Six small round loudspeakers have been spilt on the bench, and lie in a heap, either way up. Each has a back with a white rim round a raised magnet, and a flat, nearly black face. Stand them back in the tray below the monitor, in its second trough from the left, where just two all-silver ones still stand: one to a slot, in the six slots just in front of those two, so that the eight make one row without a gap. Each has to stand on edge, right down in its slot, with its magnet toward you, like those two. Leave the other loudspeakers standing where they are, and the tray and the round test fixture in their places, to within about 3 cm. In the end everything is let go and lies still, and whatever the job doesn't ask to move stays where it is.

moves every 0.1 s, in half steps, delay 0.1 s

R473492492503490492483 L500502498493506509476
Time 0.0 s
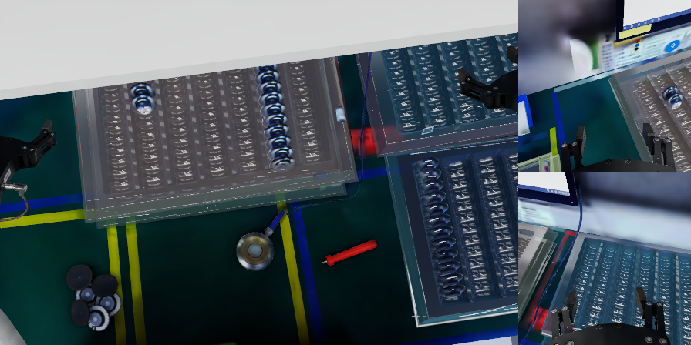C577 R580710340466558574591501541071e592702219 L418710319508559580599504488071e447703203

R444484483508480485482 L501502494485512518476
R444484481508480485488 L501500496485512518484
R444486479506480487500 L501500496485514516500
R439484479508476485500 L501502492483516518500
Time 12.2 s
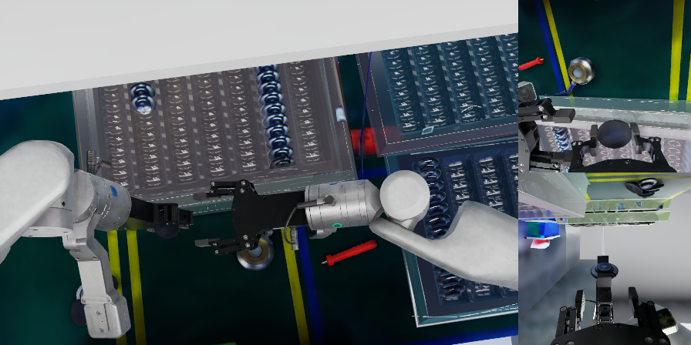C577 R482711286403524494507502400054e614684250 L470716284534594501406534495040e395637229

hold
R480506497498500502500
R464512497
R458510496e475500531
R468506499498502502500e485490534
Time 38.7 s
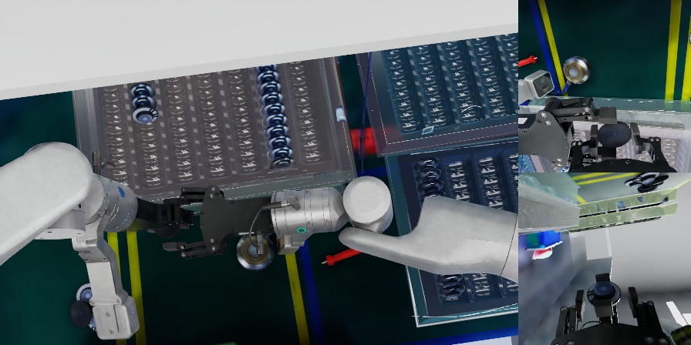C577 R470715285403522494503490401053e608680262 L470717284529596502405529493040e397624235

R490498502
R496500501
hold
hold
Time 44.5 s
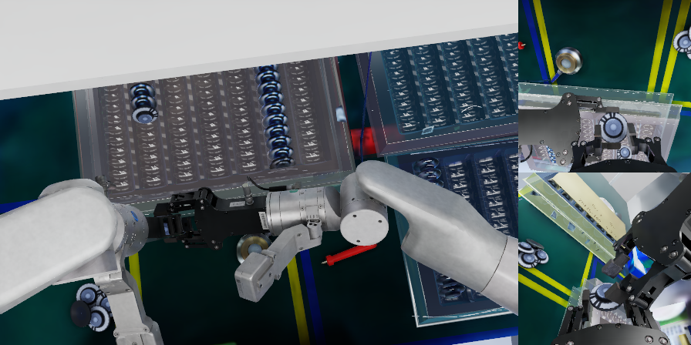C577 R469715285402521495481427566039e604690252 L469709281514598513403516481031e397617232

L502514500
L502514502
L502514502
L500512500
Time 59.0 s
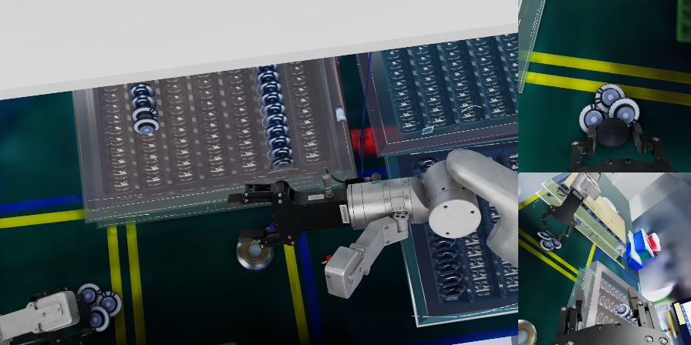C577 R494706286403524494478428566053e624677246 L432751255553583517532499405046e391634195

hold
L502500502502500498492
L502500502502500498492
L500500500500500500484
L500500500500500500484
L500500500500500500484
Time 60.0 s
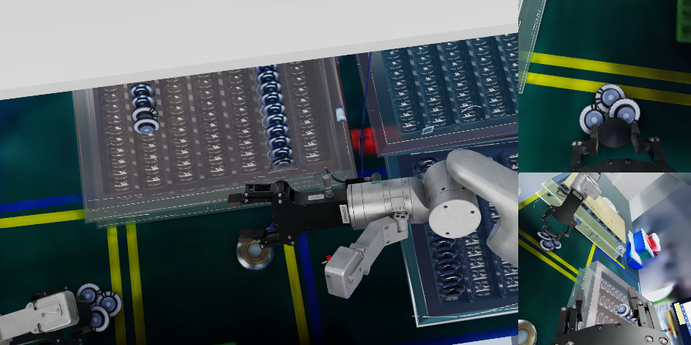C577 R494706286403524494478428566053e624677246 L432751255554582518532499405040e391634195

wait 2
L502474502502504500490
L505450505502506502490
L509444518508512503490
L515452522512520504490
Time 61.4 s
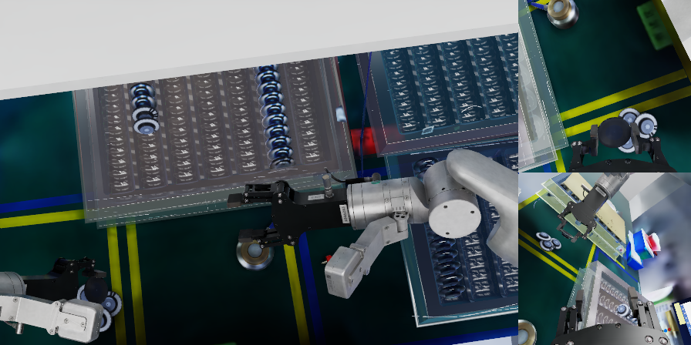C577 R493707286403524494478428566053e623678246 L442735264551586507481519404040e391634197

R431522504 L528474529513536506490
R430520506 L528474531515536506490
R457510502544490503500 L528476529515536506490
R486500502590478506500 L528476529515536506490
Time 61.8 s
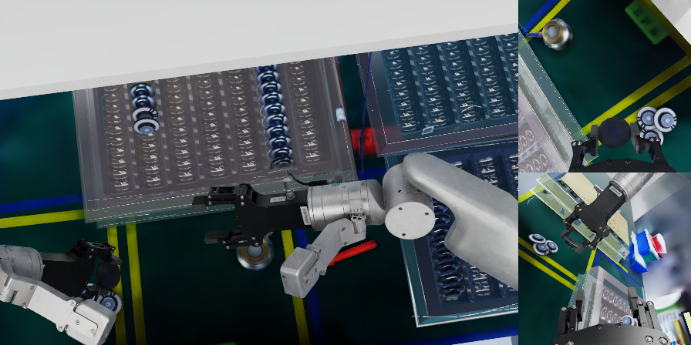C577 R482712286403525494477424560053e614684249 L447730269548588502456526414040e391634204

R500496500600474507500 L528476529513536506490
R500498502600474507500e495506495 L528474529513536506490
R502500500600474507500e497506495 L526476528515536506490e503510533
R500498500598476507500 L526476528515536506490e503512533
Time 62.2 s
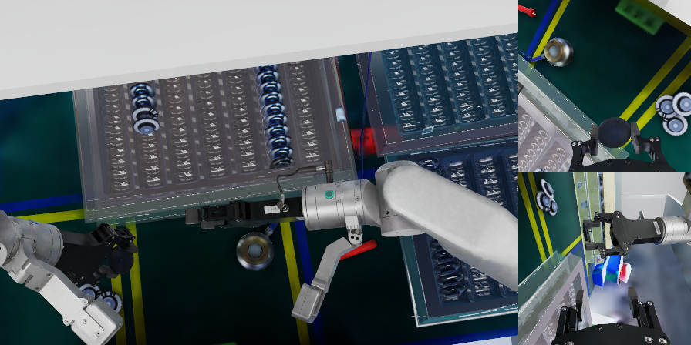C577 R481712286403524494476403489053e613685250 L452726274543590499434531431040e391634212

R500500498560484503500 L520488513508520503490
R500498500562482503500 L520486515508520503490
R502498502592476506500 L521482519511530506490
R502498502602474507500 L528476529515536506490
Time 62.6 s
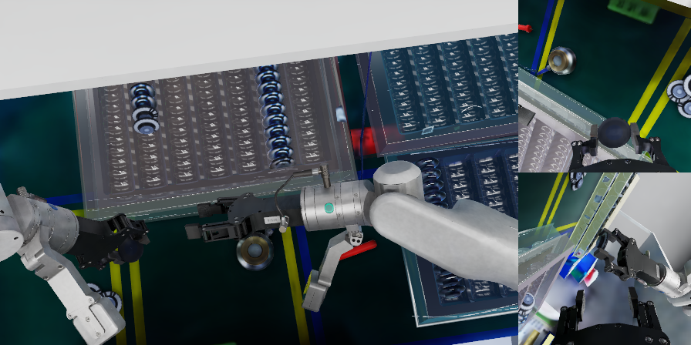C577 R480712286403524494486426434053e614684251 L456723278540592497421532448040e392635217

R502496500602474507500 L526476528513536506490
R502498500596476504500 L531478523513534506490
R502498500582480504500 L530482519513528506490
R502496502560484503500 L525486512510522503490
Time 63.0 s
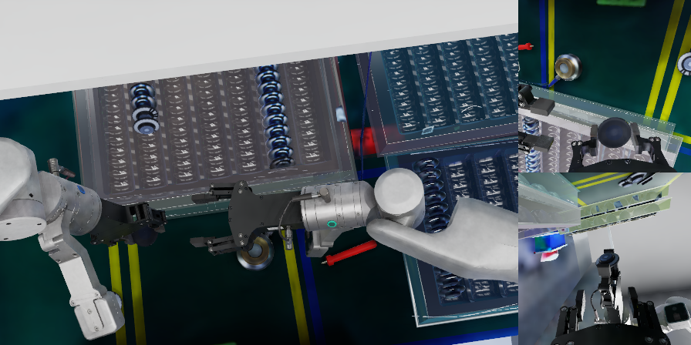C577 R480712286403524494503490401053e615680255 L462719282534594497410532472040e393635225

R502498502528492502500e506470529 L521488507506518503490
R502498502506498501500e507468531 L519492505506514503490
R505502507 L517492505506512501490
R503498507 L516494502504510501490
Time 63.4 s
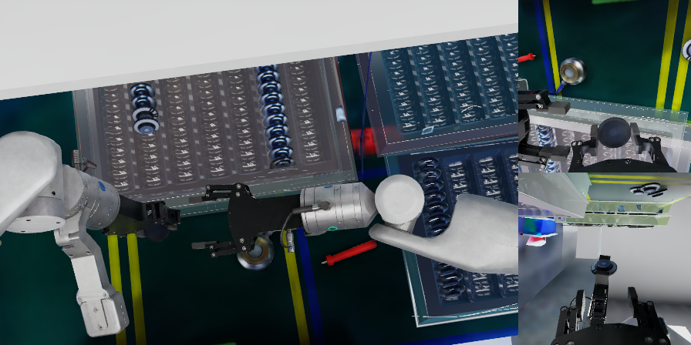C577 R480712286403524493509508401053e616675260 L466717283532595497406531484040e394635230

R503500505 L514494504504508501490
R501500504e503476523 L514494504504508503490
Re502470527 L514494502504508503490
R503500505 L512494502504508501490
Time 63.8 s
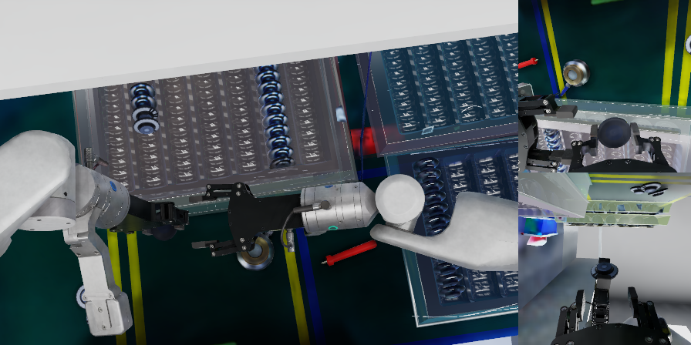C577 R480712286403524493509508401053e616673261 L468717284530595497405530490040e395634232

L506496503
L502496502
hold
hold
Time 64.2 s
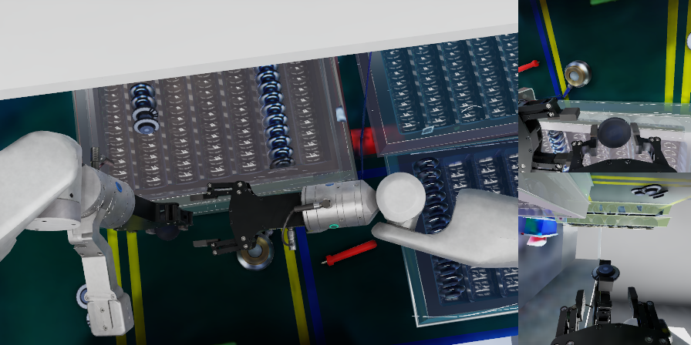C577 R481712286403524493509509401053e617672263 L469716284530595498405530493040e396634233

hold
hold
hold
hold
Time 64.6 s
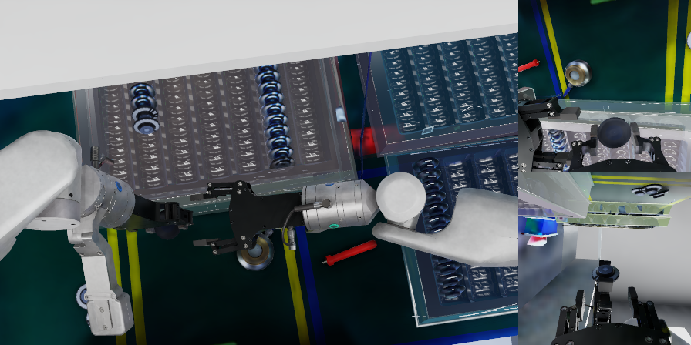C577 R481712286403524494509509401053e616672263 L469716284530595498405530493040e396634233

R480504497
R466508495
R463508492
R471508494e475492529
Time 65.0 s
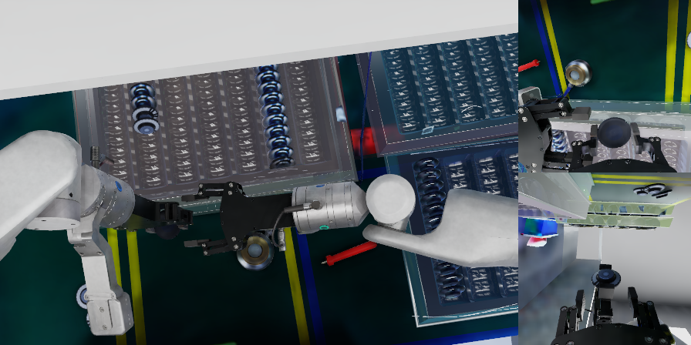C577 R477713286403524494508509401053e614673265 L469716284530595498405530493040e396634233

R475506494e479484531
R480502499
R482500499
R484502498
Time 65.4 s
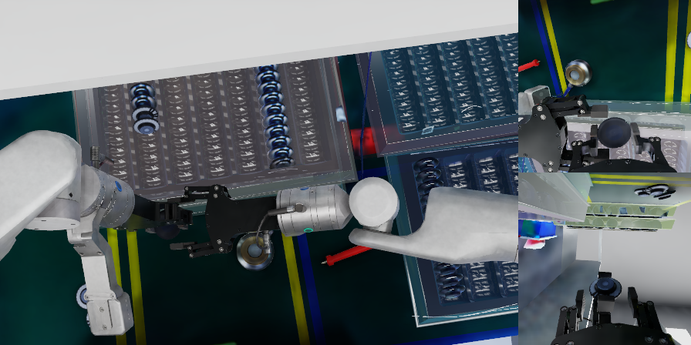C577 R472714285403524494508509401053e610672269 L469716284530595498405530493040e396634232

R486502496e487486522
R486504496e486480526
R486502500
R490500500
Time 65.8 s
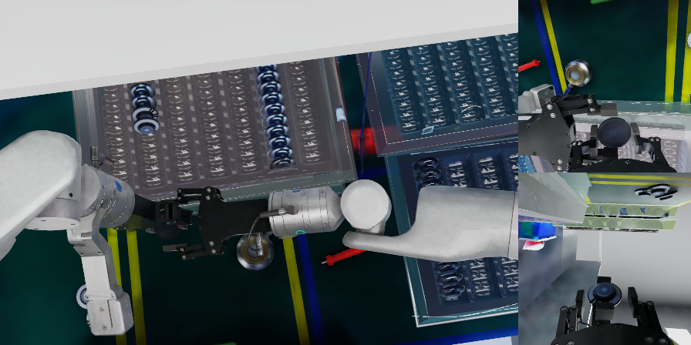C577 R470715285403524494508508401053e608670272 L469716284530595498405530493040e396634232

R494500499
R498500498e497492508
Re497492508
hold
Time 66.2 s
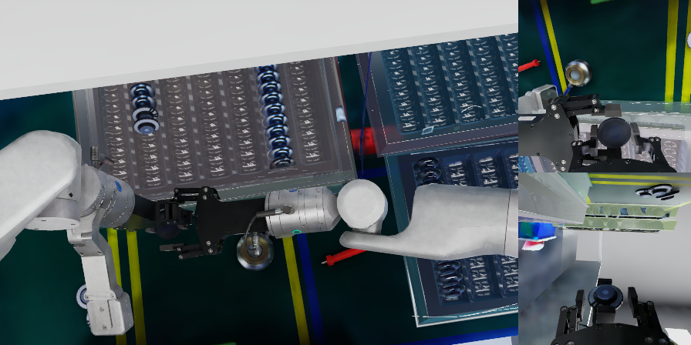C577 R469715285403524494508508401053e607670273 L469716284530595498405530493040e396634232

R498496500
R498498498
hold
hold
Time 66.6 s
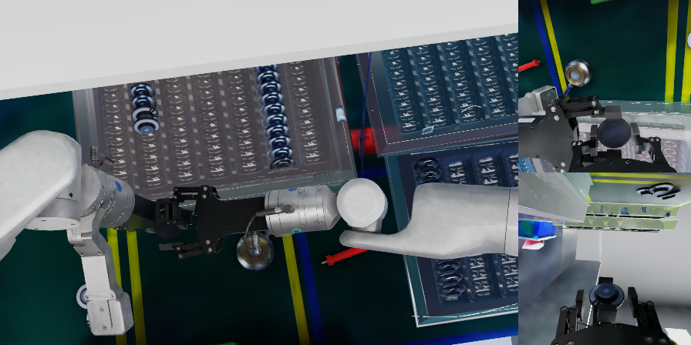C577 R469715285403524494508509401053e607669273 L469716284530595498405530493040e396634232

R500500500500500500492
R500500500500500500492
R500500500500500500484
R500500500500500500484
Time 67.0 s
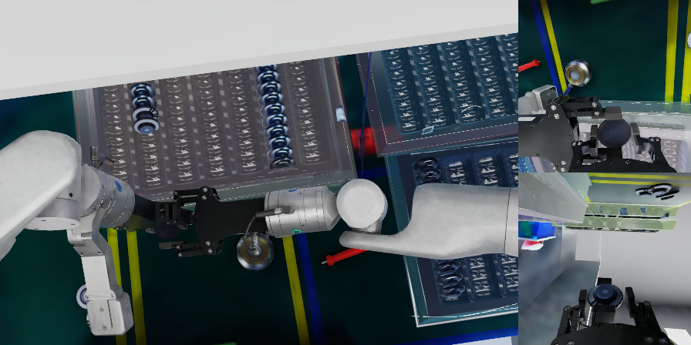C577 R469715285403524494509509401044e607669273 L469716284530595498405530493040e396634232

R500500500500500500484
R500500498500500500484
R500500498500500500492
R500500498500500500492
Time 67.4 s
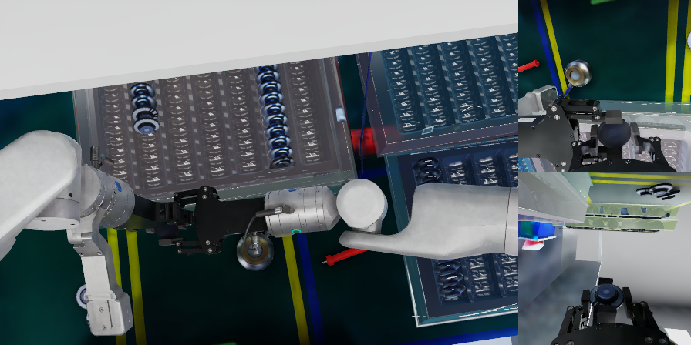C577 R469715285403524494508509401040e607669273 L469716284530595498405530494040e396634232

R500500500500500500492
hold
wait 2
L500496500500500500514
L498492500500500500510
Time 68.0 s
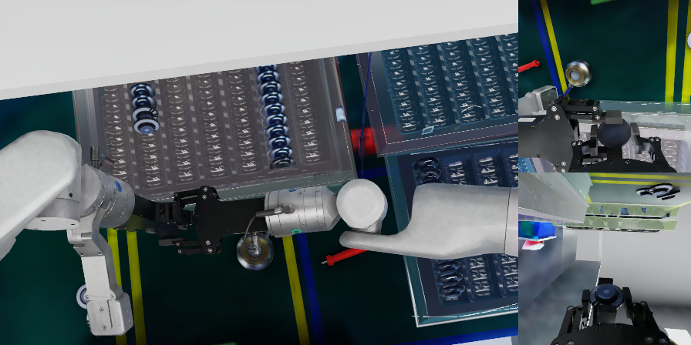C577 R469715285403524494508509401040e607669273 L469716284530595498405530493041e395634232

L490466500500500502506
Re496484514 L480442499501498504500
Re494480515 L479434503505498505500
R499498504458510498490 L484446500505500505500
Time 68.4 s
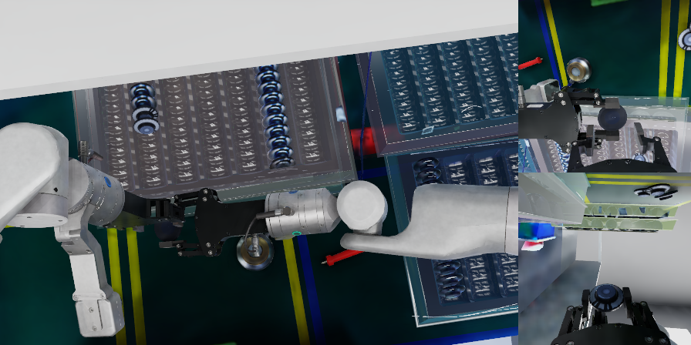C577 R469715285403524494509508401040e606668274 L467708284529596498404528492049e395632230

R500498502412522495490 L486456496507500505500
R500504498444514496490 L492476497
R502506498444514496490 L497486495504498503500
R502506500410524492490 L497490491503498505500e499480492
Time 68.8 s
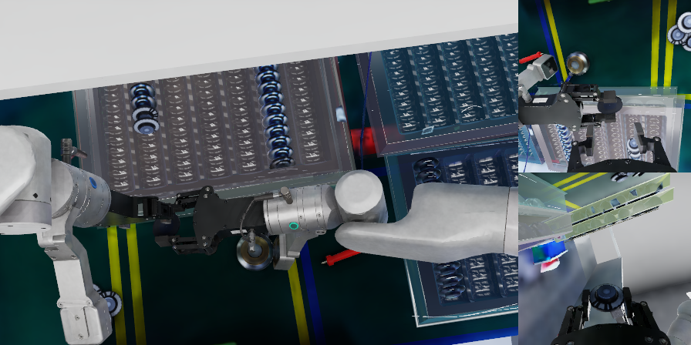C577 R469714285403524493498465406040e606669273 L464701284526597502404526492049e394629226

R502506500398526493490 L498488490505498505500e499476492
R502506498398526493490 L495488491505498507500
R502510500398526491490 L500492490505498507500
R502512498398526491490e501532470 L504494488505500507500
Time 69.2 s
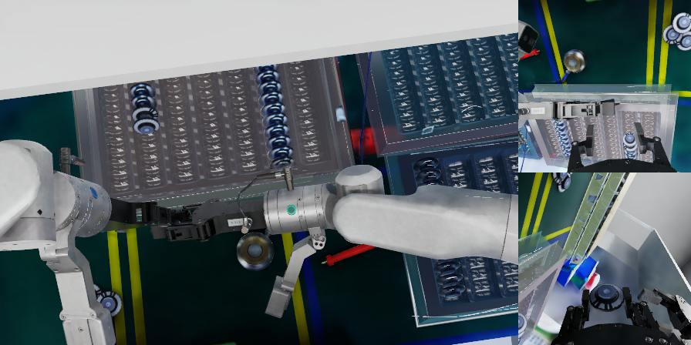C577 R469714285403523494482411457040e607674269 L464698282522597506403522491049e393626225

R502512498398526491490e501534468 L506500489505500507500
R501512492402524491490 L507504491505498505500
R499512492440514493490 L505504493e504482503
R499510494460508496490 L505506493500500502500e505478507
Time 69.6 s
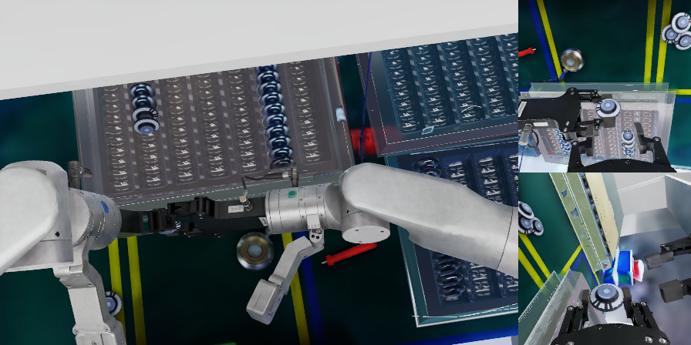C577 R469714285403523495476407527040e607679264 L465698280518598510402519490049e393625224

R499510494454510495490 L505508497501500504500
R501512496451512493490 L509510495501500504500
R501510494451510493490 L509510493501500504500
R499508492466506495490 L505508493
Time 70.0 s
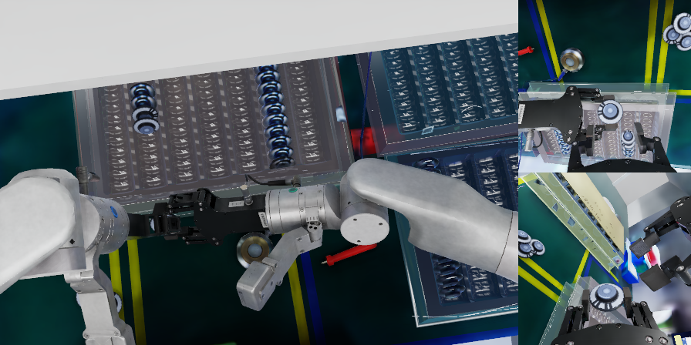C577 R469714286403523495479421558040e607681262 L466699280516598512402517489049e394622226

R499510492488500496490e497508493 L501506492
R500510490 L501504496e502488500
R500510490 L501504496e502488500
R500510490
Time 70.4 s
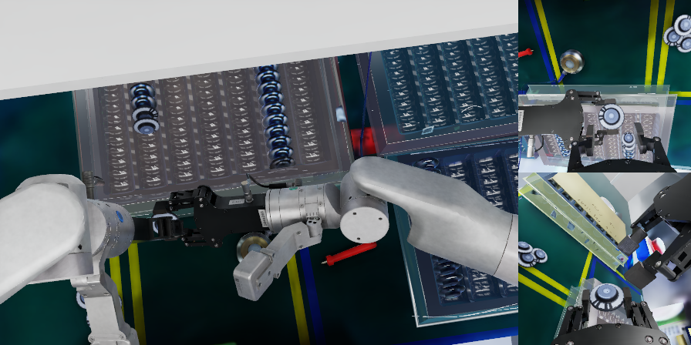C577 R469713286403523495480427565040e607682261 L467700279515598512402517490049e394622226

R499510492
R499506496
hold
hold
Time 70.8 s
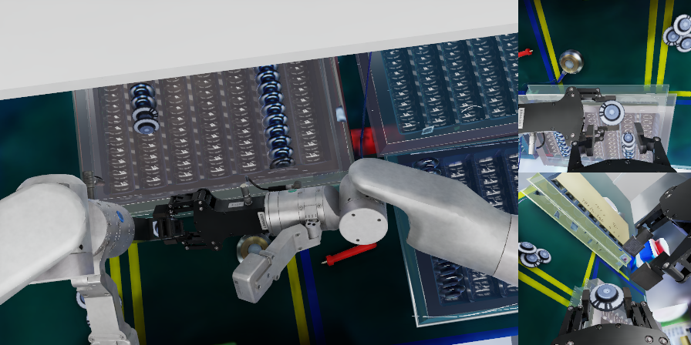C577 R469715285403524494478428565040e607682261 L467700279515598512402516490049e394621226

hold
hold
L504520503500498500492
L506534503498494500492
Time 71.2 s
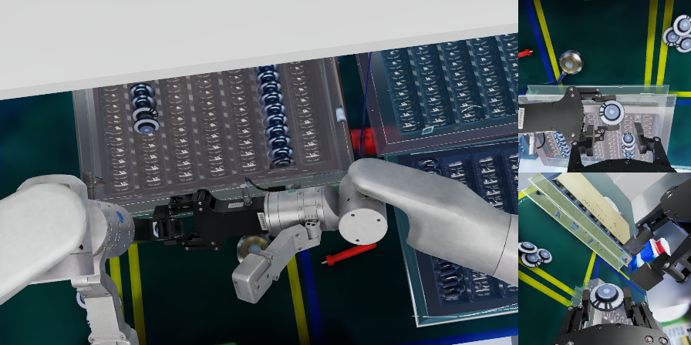C577 R469715285403524494478428566040e607682261 L467701279515598512402516490048e395621227

L504532499496494499485
L502526500498496500489
L502526502500496500493
L502524502
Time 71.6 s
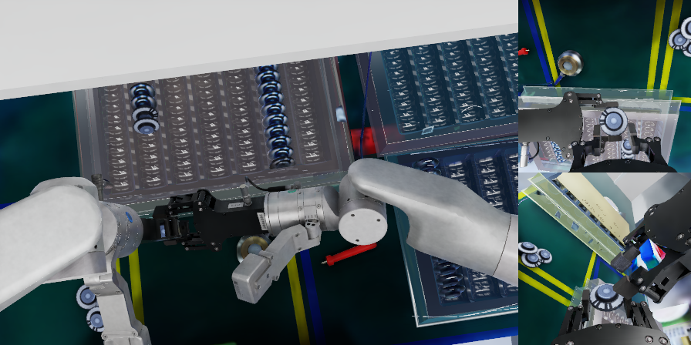C577 R469715285403524494478428566040e607682261 L468706280515598512402517487032e395622229

L502518500e506492513
L502514500e506490513
L499510504
L499512504
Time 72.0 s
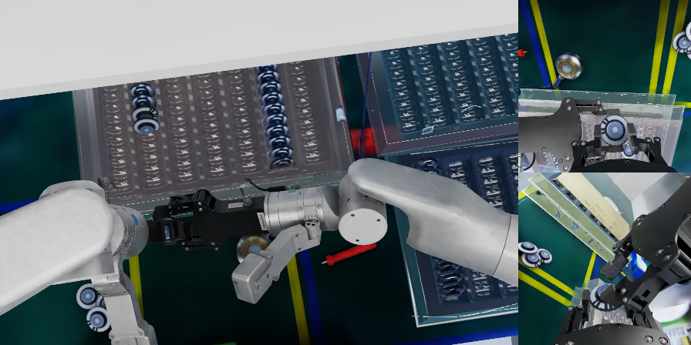C577 R469715285403524494478428566040e607682261 L469710280515598512402517486032e396621231

L500514502
L500514502
L500510502
L500506500
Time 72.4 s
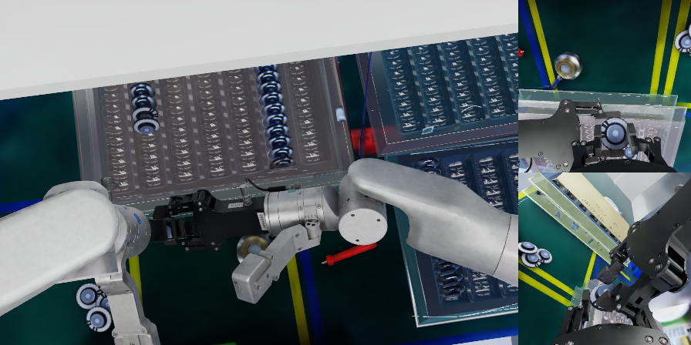C577 R469715285403524494478428566040e607682261 L469712280515598512402517486032e396622232

hold
hold
hold
L498502502498500500492
L498502502500500500492
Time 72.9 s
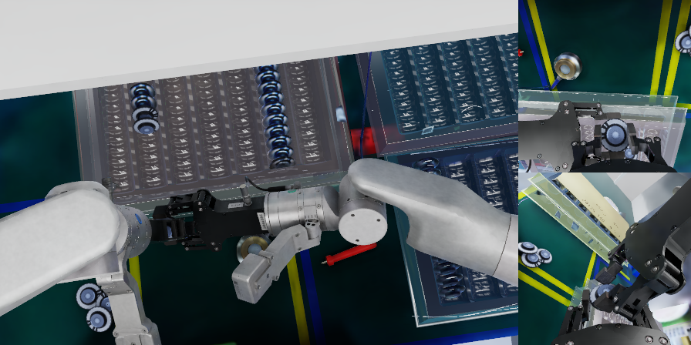C577 R469715285403524494478428566040e607682261 L469712280515598512402517486030e396622233

L500500500500498500484
L500500498500500500484
L500500498498500500486
L502500498500500500492
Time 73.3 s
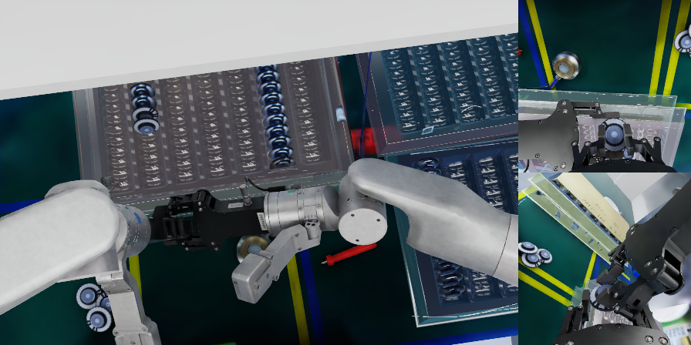C577 R469715285403524494478428566040e607682261 L469713281515598512402516485022e396622233

L502500500500500500492
L502500500500500500492
hold
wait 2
R502498500500500500515
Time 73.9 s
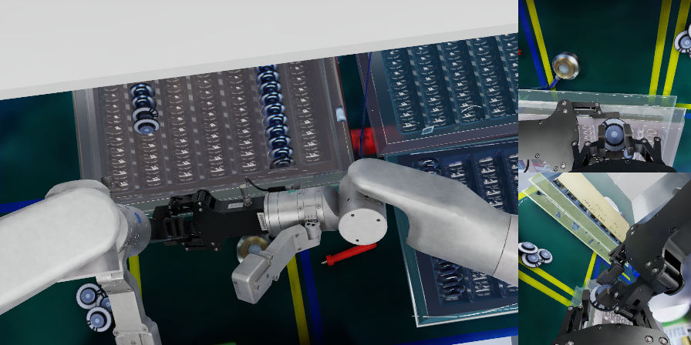C577 R469715284403524494478428566040e607682261 L469713281515598512402516485022e397622233

R504498501500500500515
R532490503500500500511 L492502499
R560482503 L484504500
R552490504 L484504500
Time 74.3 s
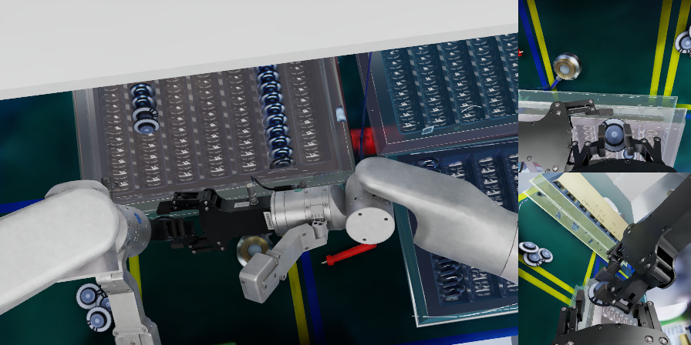C577 R473713285403524494478428566053e610680261 L469713280515598511402517486022e396622233

R548490501 L479508529504500503490
R557484499 L473514557509498505490
R554486502 L474516555509498507490
R553486500 L478520553511498508490
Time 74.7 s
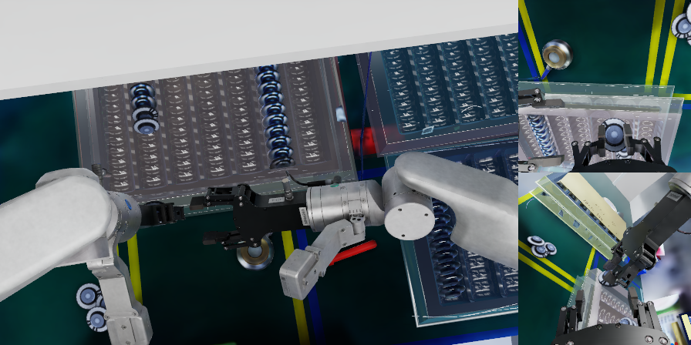C577 R483710286403524494478428565053e618675258 L465715287513598515402515486022e397623234

R557482499 L478524563517498511490
R559484499e541474470 L481524562517496511490
R535492499e524488477 L485526560519498511490
R511500496 L484528564522498513490
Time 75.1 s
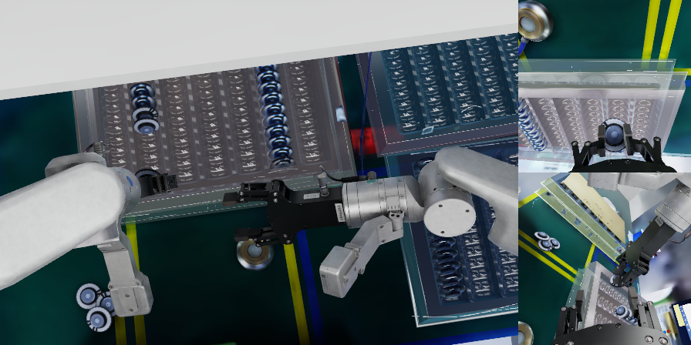C577 R494706286403524494478427565053e626669254 L461719302505595530401510486022e399624240

R501502494 L487528559518496513490e516528531
L492520537511498508490e509524520
L493516531509498505490
L491514535511498508490
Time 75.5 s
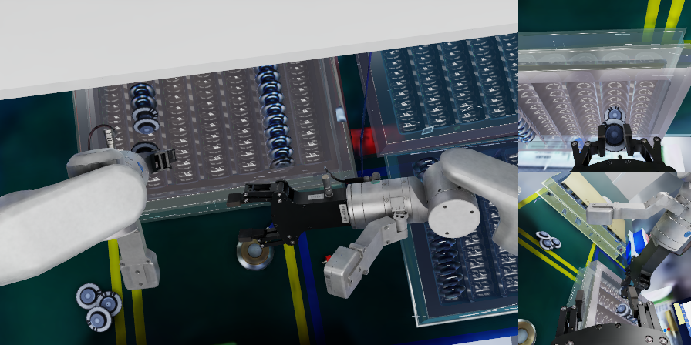C577 R494707286403524494478428565053e626669253 L460723310499592539401505486022e402628244

L491516531511498508490
L492514523509498505490
L491510519505500505490
L491508517503500505490
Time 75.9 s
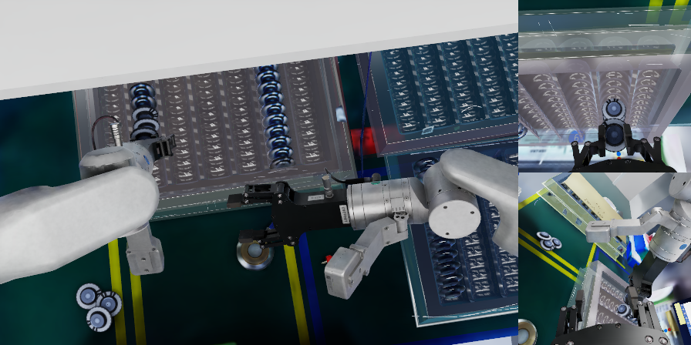C577 R494707285403524494478428566053e626669253 L459725316495589545401502485022e404629248

L494506515506498503490
L494506511
L494506511504500503490
L492506513503500505490
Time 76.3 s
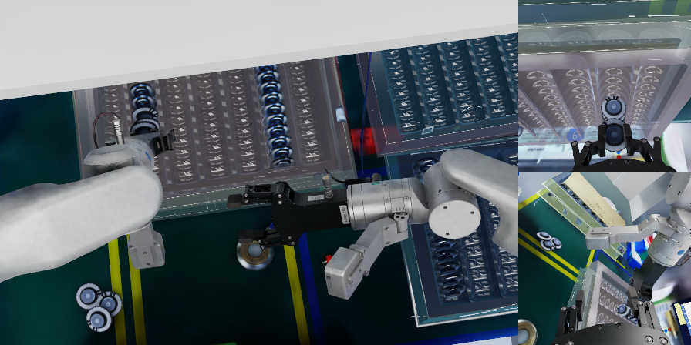C577 R494707285403524494478428566053e626669253 L458727319494588548401501485022e405630249

L494506511503498505490
L495502507
L495502503
L494500501
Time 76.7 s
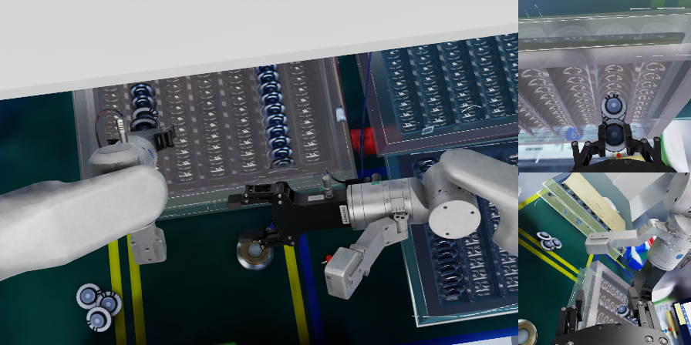C577 R494707285403524494478428566053e626669253 L458727320492587549401500484022e406631250

L494500501
L494500501
L494500501
L496500501
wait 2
